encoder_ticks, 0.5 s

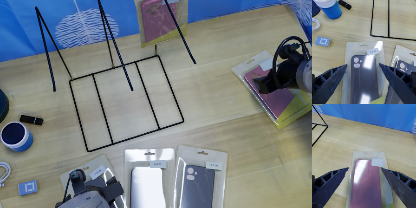R joints -76 -40 65 -84 36 45 19, 492 -305 52, 52 23 -83, 40 -91 0, 82. L joints 120 -75 -71 -130 -65 47 74, 253 165 36, 38 12 -92, 30 -95 0, 81. Camera 103 37 859, 39 -6 -92, -14 -99 0
1184,1591,2791,1096,2462,2555,2259,82,3415,1195,1244,570,1310,2578,2888,81

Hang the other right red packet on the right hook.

1231,1583,2751,1139,2440,2589,2283,83,3405,1220,1256,570,1283,2554,2903,83
